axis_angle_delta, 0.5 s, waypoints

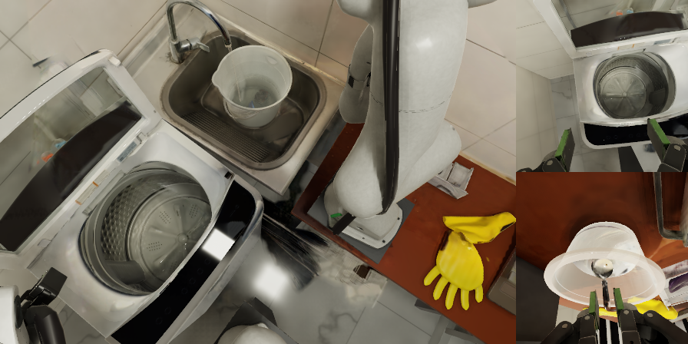R -23 -456 87, -52 24 -82, -36 -93 -5, 22. L 349 310 521, 49 2 -87, -1 -100 -3, 87. Camera 98 56 1052, 17 -23 -96, -80 -60 0

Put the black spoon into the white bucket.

right position: -3.6 1.4 -3.3; rotation: -0.15 0.99 -0.01 3.0; gripper: 2.2
left gripper: 8.8
